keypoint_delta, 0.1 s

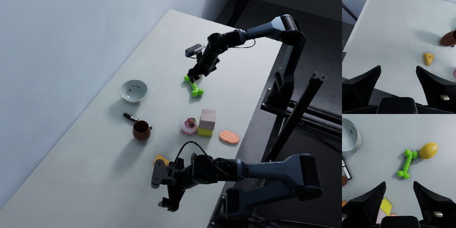R 120 924 876, -21 96 16, 79 6 61, 70. L -20 886 349, -47 88 8, 16 0 99, 92. Camera 1064, 0 81 59, 100 0 0

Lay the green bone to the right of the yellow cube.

R482516548515506514523504474 L500500500500500495501500504
